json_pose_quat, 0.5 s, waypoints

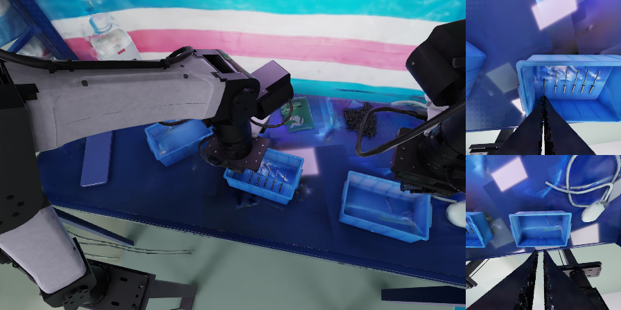R 242 -195 134, -1 -1 -100, -18 -98 1, 11. L 268 82 43, -2 1 -100, -20 -98 -1, 3. Camera 48 -6 550, 43 19 -88, 20 -97 -11
{"right": {"position": [0.242, -0.195, 0.134], "rotation": [0.005, 0.996, -0.090, -0.005], "gripper": 0.011}, "left": {"position": [0.268, 0.082, 0.043], "rotation": [0.004, -0.995, 0.101, 0.011], "gripper": 0.003}}

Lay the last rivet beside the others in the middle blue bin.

{"right": {"gripper": 0.010}, "left": {"position": [0.267, 0.077, 0.024], "rotation": [0.002, -0.995, 0.101, 0.005], "gripper": 0.000}}
